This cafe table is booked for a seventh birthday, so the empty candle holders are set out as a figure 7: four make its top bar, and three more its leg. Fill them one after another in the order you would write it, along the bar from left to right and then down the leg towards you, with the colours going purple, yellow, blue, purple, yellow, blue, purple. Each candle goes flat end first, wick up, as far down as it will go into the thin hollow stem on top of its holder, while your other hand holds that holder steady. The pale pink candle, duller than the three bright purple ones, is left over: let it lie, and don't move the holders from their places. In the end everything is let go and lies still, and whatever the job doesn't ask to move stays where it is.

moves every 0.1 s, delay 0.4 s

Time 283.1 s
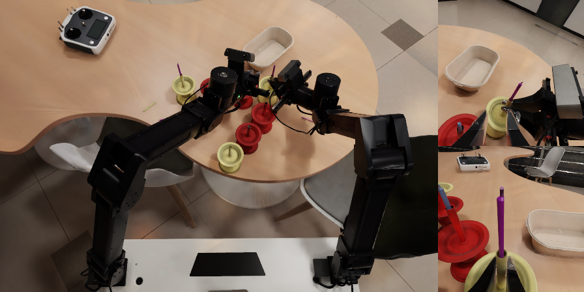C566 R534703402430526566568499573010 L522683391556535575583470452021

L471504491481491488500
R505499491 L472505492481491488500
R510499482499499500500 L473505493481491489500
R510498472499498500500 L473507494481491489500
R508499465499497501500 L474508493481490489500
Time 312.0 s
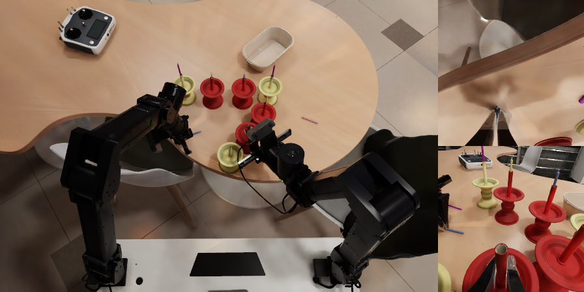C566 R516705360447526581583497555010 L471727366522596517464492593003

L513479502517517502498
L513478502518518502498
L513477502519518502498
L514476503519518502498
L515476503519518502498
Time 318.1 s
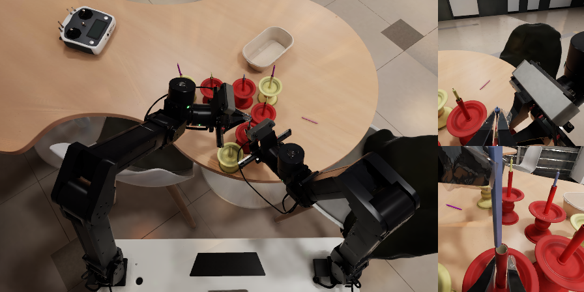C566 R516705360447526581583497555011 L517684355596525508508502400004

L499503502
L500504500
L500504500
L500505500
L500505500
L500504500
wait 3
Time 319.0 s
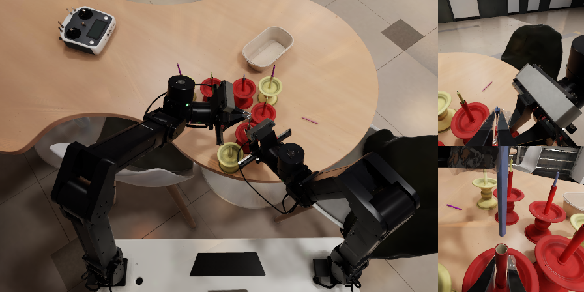C566 R516705360447526581583497555011 L517683356597524508508503400004

hold
L500502500
L500504500
L500505500
L500505500
L500505500
L500505500
L500506500
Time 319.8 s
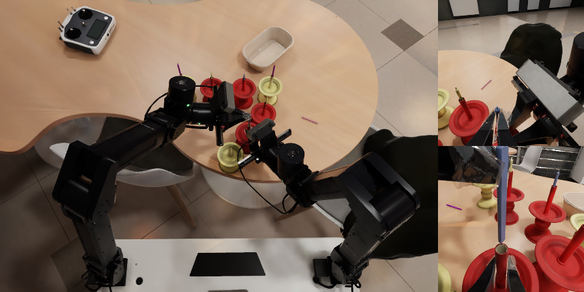C566 R516705360447526581583497555011 L517684356596525508508502400004

L500507500
L500505500
hold
hold
hold
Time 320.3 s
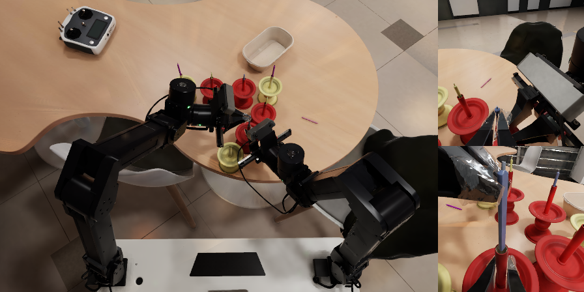C566 R516705360447526581583497555011 L517687356596525508508501400004

L499503500
L500506500
L500508500
L500508500
L500506500
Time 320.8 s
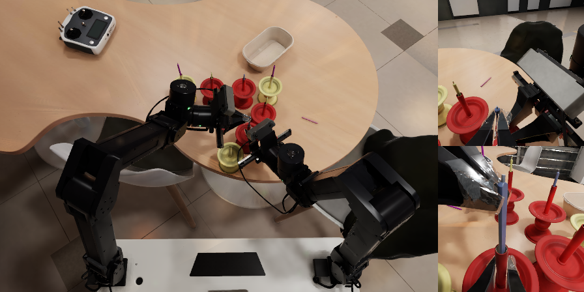C566 R516705360447526581583497555011 L517688356596525508508502400004

L500505500
L500506500
L500505500
L500504501
L500502501500500500518
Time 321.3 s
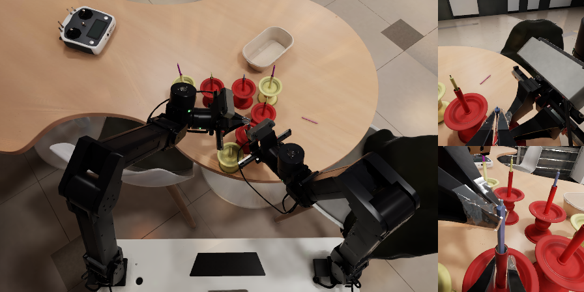C566 R516705360447526581583497555011 L517691356597525508508502400004

L500502500500500501518
L500502500500500501513
hold
hold
hold
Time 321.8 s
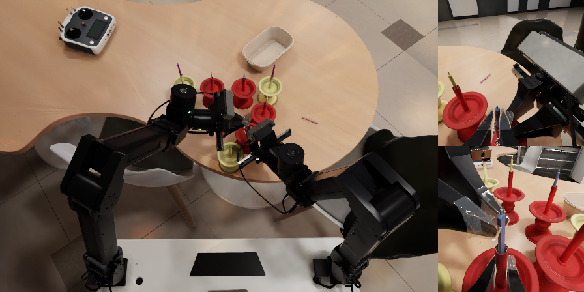C566 R516705360447526581583497555011 L517692356597525508507502400012

hold
hold
hold
hold
hold
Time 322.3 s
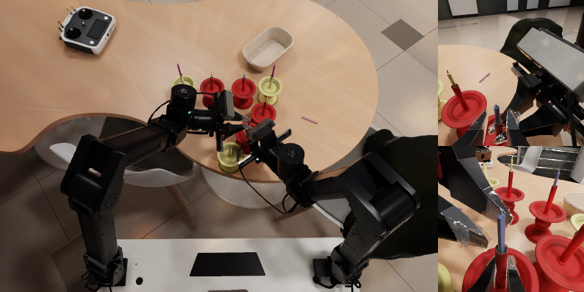C566 R516705360447526581583497555011 L517693356596525507507502400019

L496500501493495500500
L493501501486491500500
L490501502481487499500
L489499504481486498500
L488501506482486498500
L487502506482486498500
L486503506482485498509
L486503507482485498509
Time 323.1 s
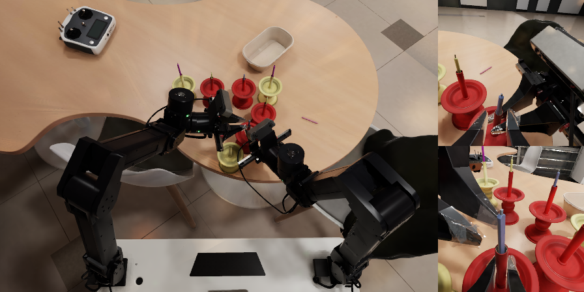C566 R516705360447526581583497555011 L515694356595527514518486403019

R500500500500500500518 L485504508482485498506
R500500500500500500518 L484505508482484498500
R500501500500500500514 L483505508483484498500
L482505508483484498500
R503498489500498500500 L481506509483484498500
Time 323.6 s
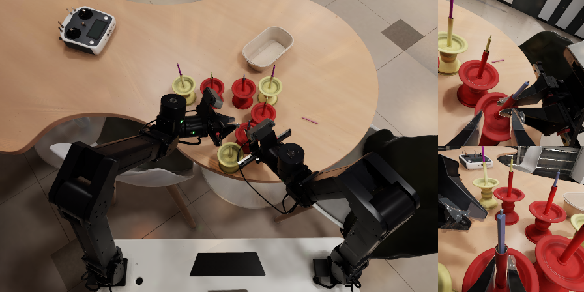C566 R516705360447526581583497555012 L509696359591531527538460417027

R505496479500496500500 L480507508483483498500
R498494470500493500500 L480508508483483498500
R490495465499491499500 L480508508483483498500
R482498464499490499500 L480508508483483498500
R479501467499490498500 L479508508483483499500
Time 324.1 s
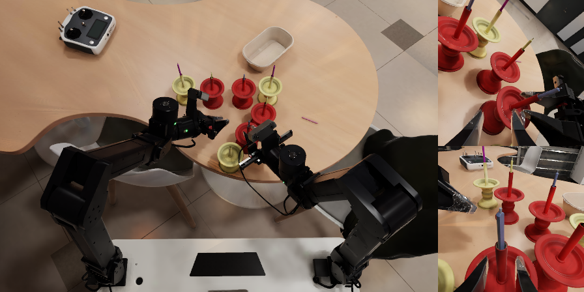C566 R517704358446525581583497556027 L501699362584538540555440442028

R476503476499492498500 L479508508483483499500
R475503484499494499500 L479509508482484498500
R485503492499497499500 L479507508483484498500
R495503498 L479507508483483498500
R500503501 L479507508483483499500
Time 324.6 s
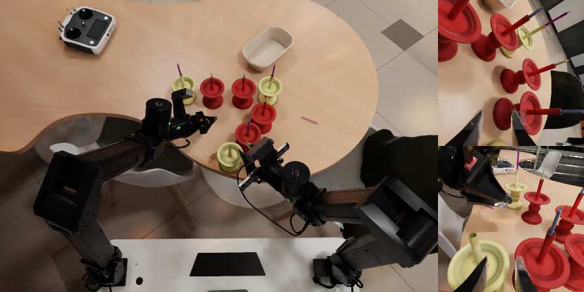C566 R511700343435524572574497567027 L492703366573548550564428475028

R500503500 L479508508483483499500
R500503500 L479509507483483499500
R500503500 L479510507483483499500
R500503500 L479511507483483499500
R500502500 L479511506483483499500
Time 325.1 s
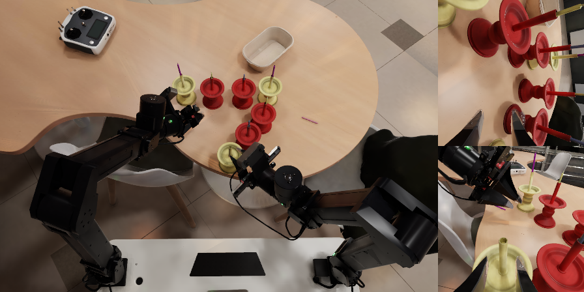C566 R506700340432524569571496570027 L482706370561559552565424511028

L479511505483482499500
L479511505483482499500
L480511505482482499500
L481511504482482499500
L483510503482482499500
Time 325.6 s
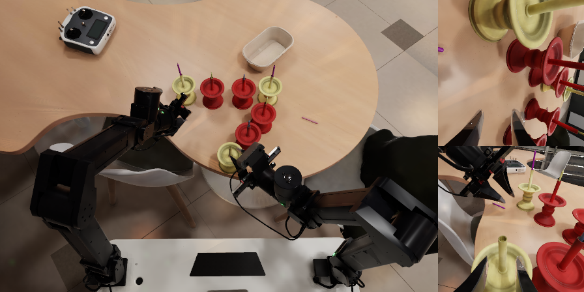C566 R506701340433525570571496570027 L473710374549571550556430544028

L484510502483482499500
L484509501483482499500
L485509501483482499500
L486508500483482500500
L487508499483483500500
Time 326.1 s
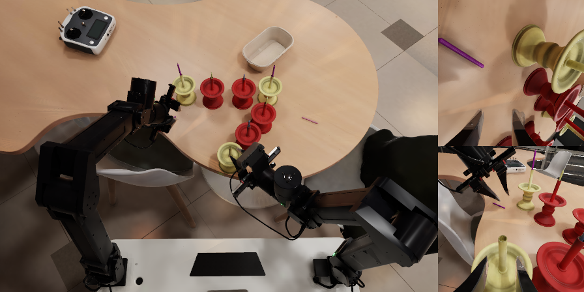C566 R506701340433525569571496570027 L465713378538582543539444573028

L487508498483483499500
L487508498483482499500
L488507498483482500500
L489507498483483500500
L489507497484484499500
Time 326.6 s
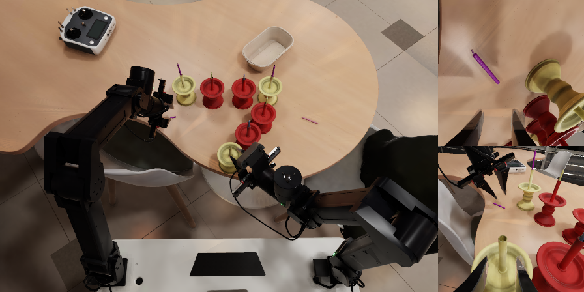C566 R506701340433525569571496570027 L459716380530590531517463591028

L489507496485485499500
L493504495490490500500
L494504495491491500500
L494504497490490499500
L495504497492492499500
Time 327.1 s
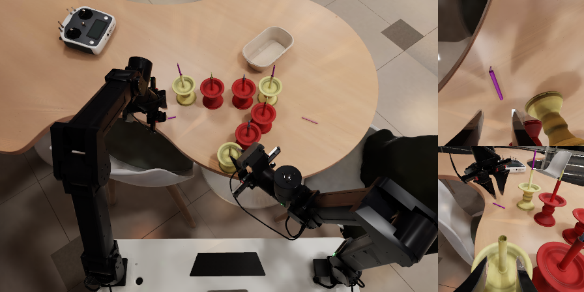C566 R506701340433525569571496570027 L454718381526595519495482598028

L495504496492493499500
L495503497492494499500
L496503496494495500500
L497503494496497500500
L499501496
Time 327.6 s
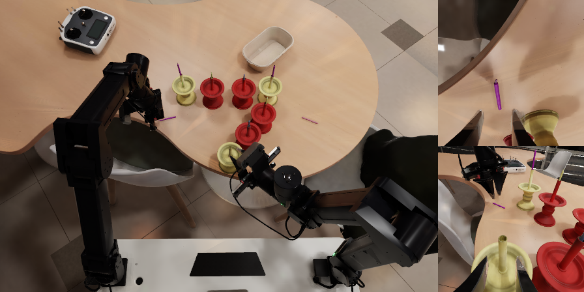C566 R506701340433525569571496570027 L451720381525596510480495598028

L500501496
L500501496
L500501496
L500501496
L500500497
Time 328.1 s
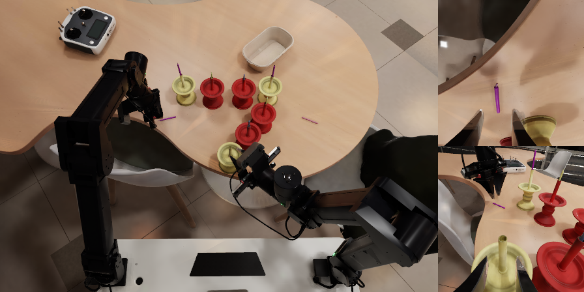C566 R506701340433525569571496570027 L450720382525597507476499597028

hold
hold
hold
hold
R498501502 L501504500
R496502504 L501508501
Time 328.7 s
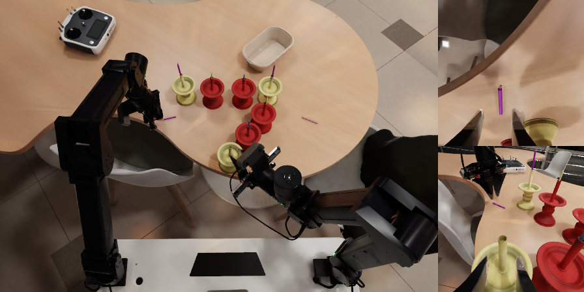C566 R506701340433525569571496570027 L450721381525597506475501597028

R494503505 L501511502
R494501506 L501512503
R495500505 L501512502
R496499505501500501495 L501512502500499500492
R496499505501500501495 L501511502500499500492
R496499505 L500511501500499500495
R498499503 L500508501
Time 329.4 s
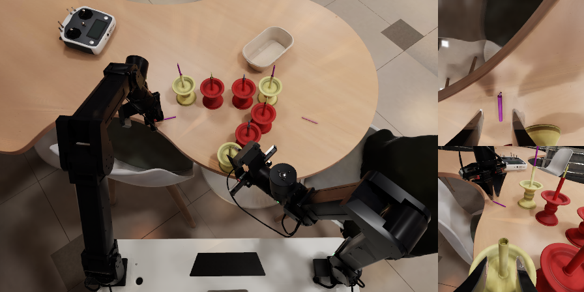C566 R504703342433527569571496570027 L450724381525597506475501597028

R499498502 L500507502
R500497502 L500508502
R500498502501500501477 L500507501500500500480
R500498501501500501477 L500506501500500500480
R500498501501500501489 L499506501500500501490
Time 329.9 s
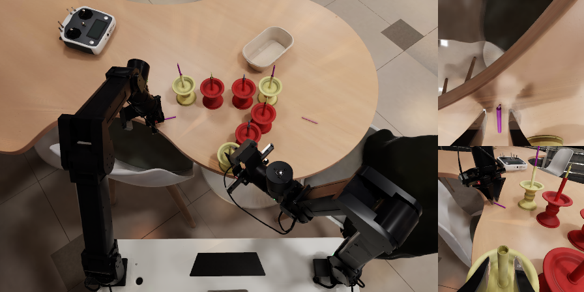C566 R502704343433526569571496570023 L450727381525597506473501596021

R500498501501500500491 L498506501
R500498500501500500491 L498506501
R500499500500500500491 L498506501
L498505501
L498505500
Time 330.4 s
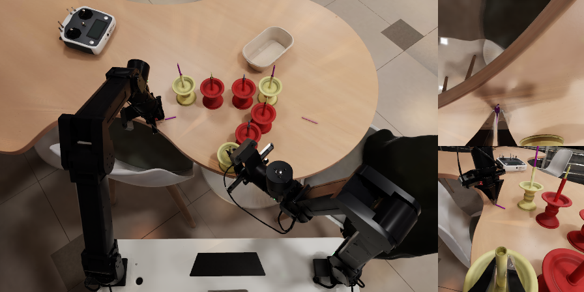C566 R502704343433526569571496570009 L450727381527596506473501596003

L498505500
L498505500
L498504500
L498505500
L498505500
L498504500
L498505500
L498505500
L498505500
L498505500
L498505500
L504496495503505501498
L510488491507511500498
L517481485509516499498
L522473482511518497498
L523466486515518496498
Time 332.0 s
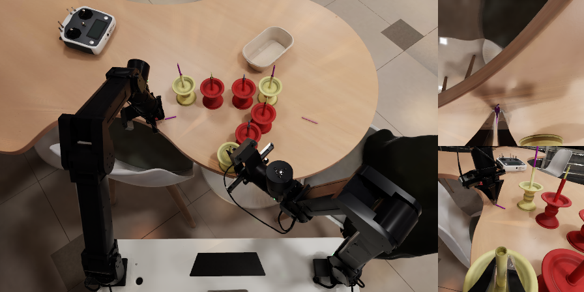C566 R502704344433526569571496570010 L450727381527596507474500597003

L524464488516518496498
L525466487515519496498
L525467485515520497498
L524468485516519497498
L524469486517519498498
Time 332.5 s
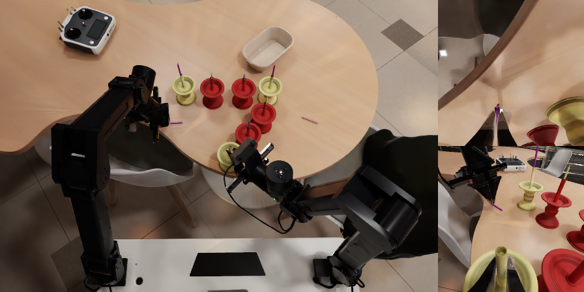C566 R502704344433526569571496570010 L458720374528595515496486599003

L523470487517519498498
L523471487517518498498
L521472487517518499498
L521472488517518499498
L520473489518517500498
